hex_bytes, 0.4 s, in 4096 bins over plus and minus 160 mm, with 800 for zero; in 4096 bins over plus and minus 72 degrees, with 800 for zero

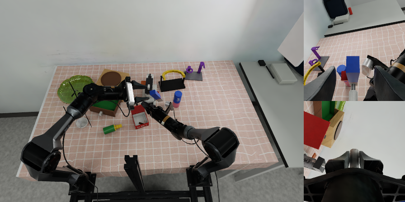R -33 733 467, -74 3 68, -29 -92 -27, 20. L -26 591 434, 91 33 25, 15 28 -95, 46. Camera 950, 0 83 55, 100 0 0

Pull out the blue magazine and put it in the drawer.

80A8058027FD807800EE17B68029447F182180F8BC
